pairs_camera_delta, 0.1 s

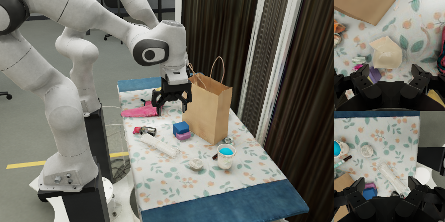R 18 4 1016, 0 84 55, -97 13 -20, 85. L 99 -100 1475, 18 86 48, -98 11 16, 85. Camera 818, 0 -84 -55

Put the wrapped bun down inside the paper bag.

R: position x=+0 y=+0 z=+0 rotation rx=-0.1 ry=+0.0 rz=+0.0 grip=+1 | L: position x=+4 y=+10 z=-6 rotation rx=-0.1 ry=-2.6 rz=+0.3 grip=+1
